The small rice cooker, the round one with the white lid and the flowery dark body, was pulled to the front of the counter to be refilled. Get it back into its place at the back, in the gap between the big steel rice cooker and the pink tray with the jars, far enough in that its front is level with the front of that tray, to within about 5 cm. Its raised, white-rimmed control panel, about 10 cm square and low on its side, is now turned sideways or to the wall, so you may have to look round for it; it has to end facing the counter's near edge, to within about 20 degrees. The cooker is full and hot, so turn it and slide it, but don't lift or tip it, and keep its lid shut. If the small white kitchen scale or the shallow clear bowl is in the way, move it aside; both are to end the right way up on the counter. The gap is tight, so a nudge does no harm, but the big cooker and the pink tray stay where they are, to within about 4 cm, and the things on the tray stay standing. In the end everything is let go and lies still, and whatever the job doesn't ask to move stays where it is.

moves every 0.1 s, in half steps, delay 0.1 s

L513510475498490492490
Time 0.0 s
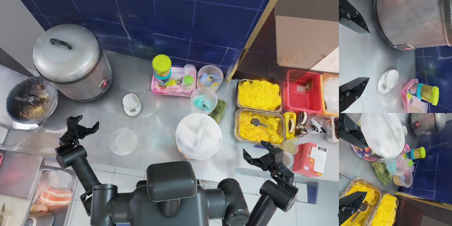C572 R606786309465558574591502541103e577765196 L384822355528560575594501465103e421779237

L526520451493480486491
L528522453493482486492
L528522451493482486488e524504447
L527524443493478484490e525500437
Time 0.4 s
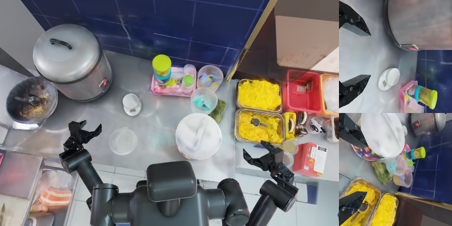C572 R606786309465558574591502541103e577765196 L388824347523560577597490479093e427780231

L526526445492486490493
L528526447493484488488
L529524443493478484491
L528522451493484486493e520494451
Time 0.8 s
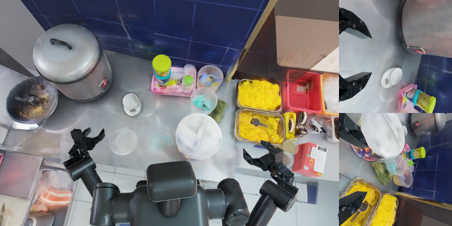C572 R606786309465558574591502541103e577765196 L394830336518562576598480493080e433780222

L526520453495484486489e512490447
L525526439491480486490
L526524449491482486493
L526522449493484488488
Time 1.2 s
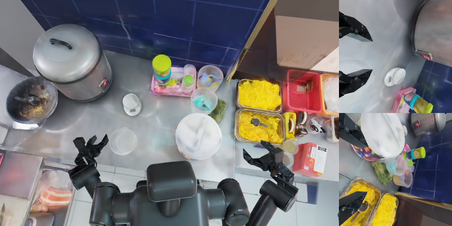C572 R606786309465558574591502541103e577765196 L399834327515564576595470506069e438778212

L524520449493482488490e495476436
L525526443491486488493
L514516465494494494500
L513512473496494494490
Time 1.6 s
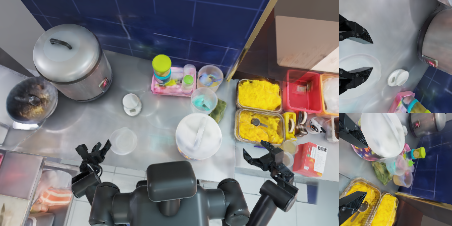C572 R606786309465558574591502541103e577765196 L402837318512566575592464517061e439775203

L513508477498492492490e495484470
L513512473496492494493e495484468
L509512476496494496500
L511508481498496496500
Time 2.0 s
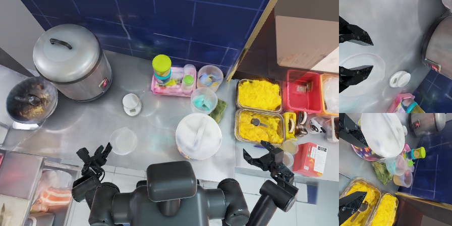C572 R606786309465558574591502541103e577765196 L404839314511566574589460523052e439773199

L509506486498496496500e491486478
L507506486498496496500e485484477
L507508484498496498500
L507508484498496498500
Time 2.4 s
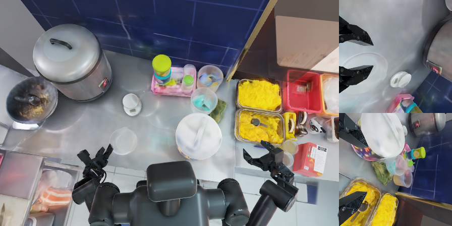C572 R606786309465558574591502541103e577765196 L405839312509567574587459527052e438771196

L508504492e489490486
L504502498e483492489
L502504494
L502504496
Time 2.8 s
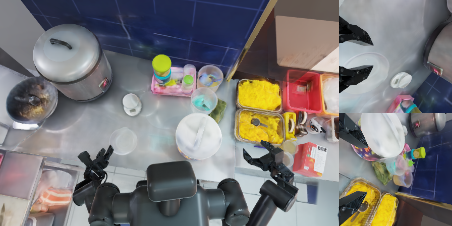C572 R606786309465558574591502541103e577765196 L406840311509567574586458528052e437770194

hold
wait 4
L503518516
L503532530
L504532536e467510524
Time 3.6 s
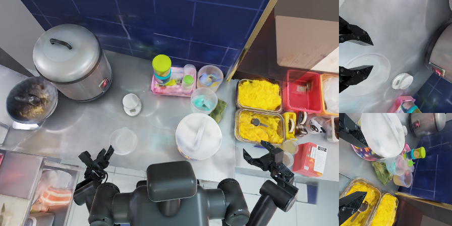C572 R606786309465558574591502541103e577765196 L407844313509567573586458528052e436770195

L501516526e460500508
L501516516
L501518514
L501516518e468500509
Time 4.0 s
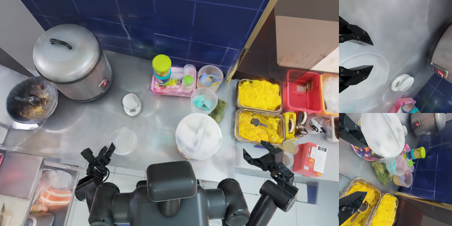C572 R606786309465558574591502541103e577765196 L407848317509567573586458528052e431771197

L501510518e460494506
L500512510
L502514508
L501510512
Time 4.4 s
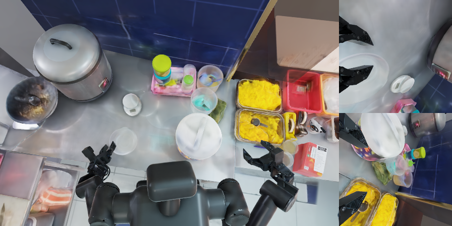C572 R606786309465558574591502541103e577765196 L407850319509567573586458528052e426771199

L501508516e468496507
L501504512e462492504
L500504500
L500504498
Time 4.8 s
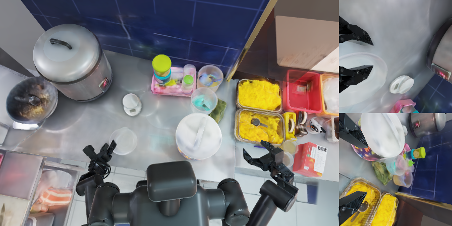C572 R606786309465558574591502541103e577765196 L407851321509567574586458527052e422770200

hold
hold
hold
hold
R500500500500500500460 L500498500500500500460
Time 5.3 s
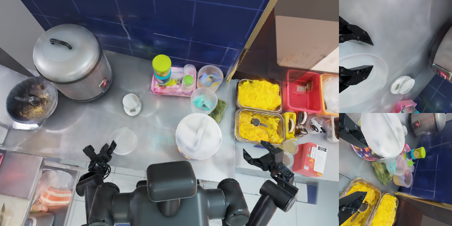C572 R606786309465558574591502541103e577765196 L407852321509567574586458528052e422770200

R500500500500500500460 L500498500500500500460
R500500500500500500460 L500500500500500500460
R500500500500500500460 L500500500500500500475
R500500500500500500460 L500500500500500500488
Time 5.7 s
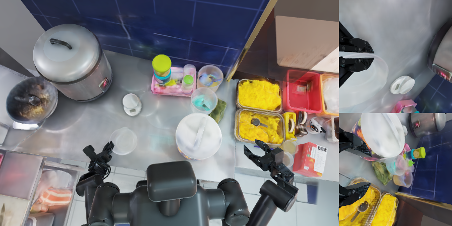C572 R606786309465558574591502541056e577765196 L407851321509567574586458527006e422770200

R500500500500500500460 L500500500500500500494
R500500500500500500460 L500500500500500500494
R500500500500500500472 L500500500500500500494
R500500500500500500487
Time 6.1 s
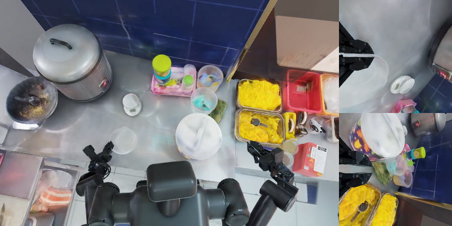C572 R606786309465558574591502541000e577765196 L407851321509567574586458527006e422770200

hold
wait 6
L484478501
L466456500
L440454501500498502494
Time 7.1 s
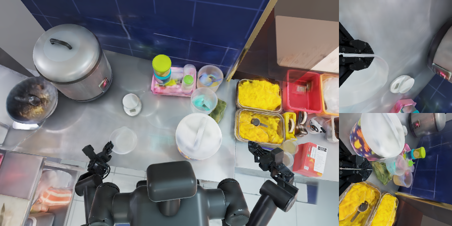C572 R606786309465558574591502541000e577765196 L405848321510567574586457528006e420769200

L430468501500496502494
L442478503
L440488503500494500494e468490507
L432494503500492500494e468492511
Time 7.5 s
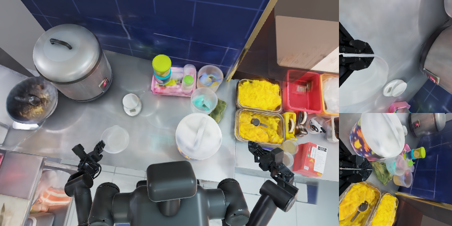C572 R606786309465558574591502541000e577765196 L393843321508567573585457530006e415768201

L420496502500492502494
L422494506502494500494
L422494506502494500494
L422494506502492500494
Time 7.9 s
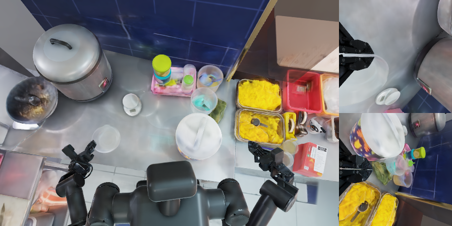C572 R606786309465558574591502541000e577765196 L378843321504567574584458534006e409766204

L422494506500492500494
L422494506500494502494
L422492508502494502494
L422494506502492500494e479500531
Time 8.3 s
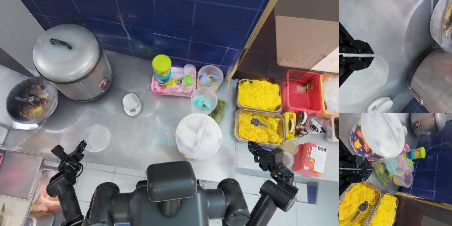C572 R606786309465558574591502541000e577765196 L363843321501568574582458538006e404765209

L420494506502492500494e479500533
L420494508502492502494
L420496508500492502494
L424498507502494500494
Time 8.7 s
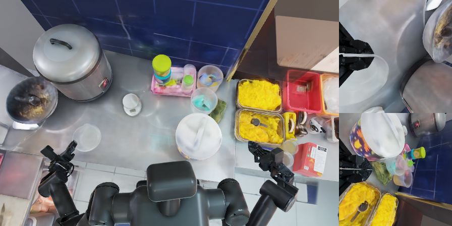C572 R606786309465558574591502541000e577765196 L348844321497568573580458543006e399764215

L428498507502494500494
L452500506
L468508507
L474518505
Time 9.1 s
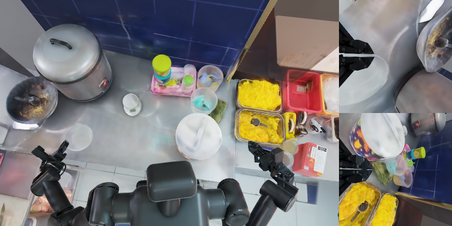C572 R606786309465558574591502541000e577765196 L337845322495567574579458544006e395763221

L476520503
L480514507
L484510507
L486508507
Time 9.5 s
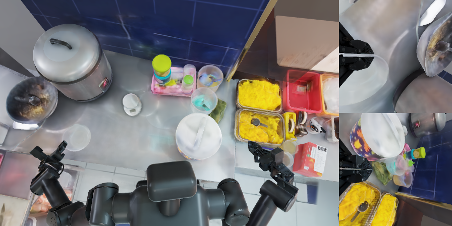C572 R606786309465558574591502541000e577765196 L333849322495568573579458545006e393762226

L488506505
L488506505502498502494
L488506505
L492508504
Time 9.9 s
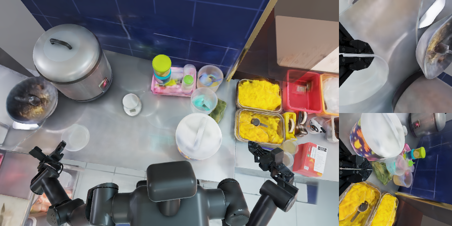C572 R606786309465558574591502541000e577765196 L331850322494567574579458545006e392762229

L496506500
L498504500
hold
hold
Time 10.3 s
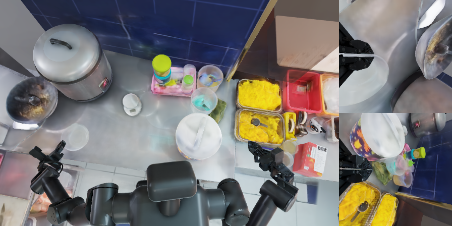C572 R606786309465558574591502541000e577765196 L330851323494567574579457545006e392762230

hold
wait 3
L500502498498500500520
L500502498498500500520
L500498500500500498516
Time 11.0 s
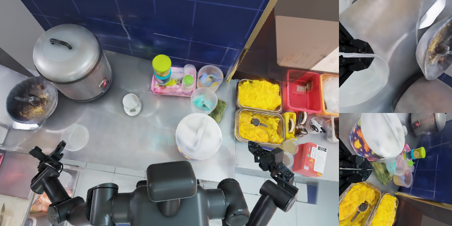C572 R606786309465558574591502541000e577765196 L330851322494567574579458545018e392762231

L498496502502500500507
L500496504
hold
hold
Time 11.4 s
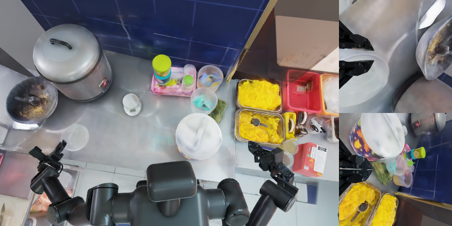C572 R606786309465558574591502541000e577765196 L330851322494567574579458545025e392762231

hold
L498500498500500500516
L500498498500500500516
L501482480500500500512
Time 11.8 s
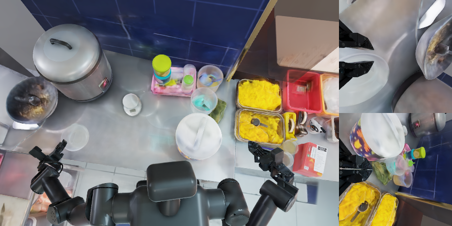C572 R606786309465558574591502541000e577765196 L330851322494567574579458545036e392762228

L502468464
L502464450
L504462448
L500444464498500500480
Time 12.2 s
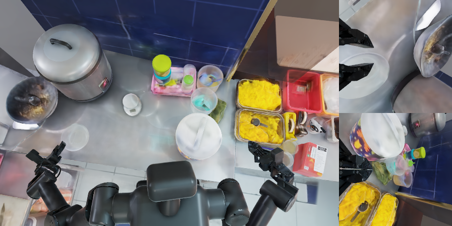C572 R606786309465558574591502541000e577765196 L331843315494566575579457545040e392760220

L499428482498500500480
L498416494500502502464
L498414496500502502474
L496450496498500502485
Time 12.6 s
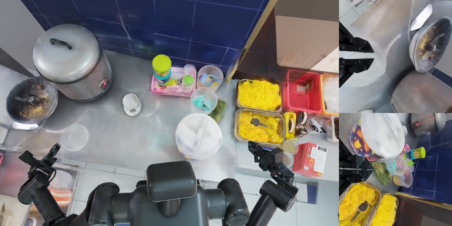C572 R606786309465558574591502541000e577765196 L331827313494567574578457545000e392757212

L496482498
hold
hold
hold
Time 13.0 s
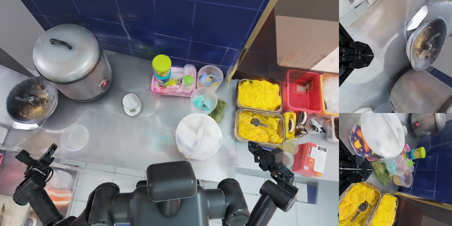C572 R606786309465558574591502541000e577765196 L331825313494567574579458545000e392756210

hold
L525504517500502502500
L549506532500504506500
L568508543500504506500
L545504530
L547502532502504502500
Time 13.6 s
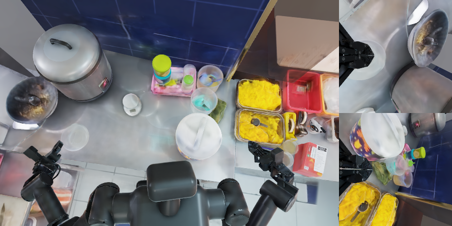C572 R606786309465558574591502541000e577765196 L340826319492568573581461544000e396760210

L554504538500504506500
L568506545500506506500
L545502532
L543502532500504504500
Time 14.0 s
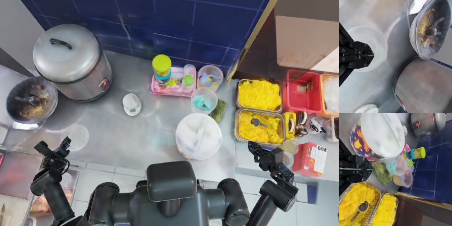C572 R606786309465558574591502541000e577765196 L350827325492568573583464542000e399763211

L552504538500504506500
L568504547500506506500
L545502532
L548500534502504504500e525522515
